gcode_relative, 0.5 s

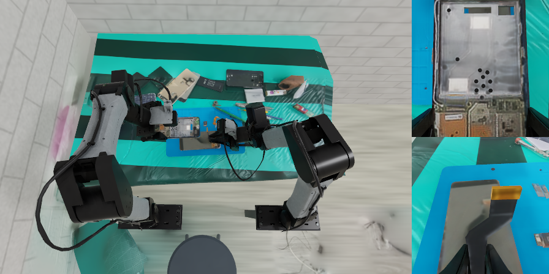R 273 21 26, -2 92 -38, 100 2 -2, 15. L 284 186 118, 3 -48 -88, -100 -5 -1, 73. Camera 29 49 824, 30 0 -95, 1 -100 1

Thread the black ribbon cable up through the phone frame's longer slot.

T1 G91 G1 X0.0 Y-0.4 Z-1.2 A0.0 B0.3 C-0.1 S12.1
T2 G91 G1 X-1.8 Y-9.3 Z-2.0 A-0.4 B0.5 C-0.5 S60.1
